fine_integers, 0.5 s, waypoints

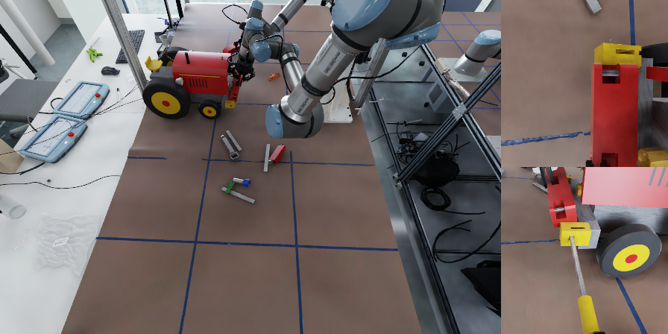R 489 -281 105, 31 69 -65, 95 -27 17, 0. L 474 2 145, 25 2 -97, 97 -6 25, 8. Camera 375 1114 1009, 2 -56 -83, -100 -3 0
48864,-28133,10478,-19810,-16284,-10536,46,47381,151,14540,21602,20360,2941,837

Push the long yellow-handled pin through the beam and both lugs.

48898,-26030,10559,-19784,-16293,-10534,0,47270,252,14337,21616,20374,2950,29
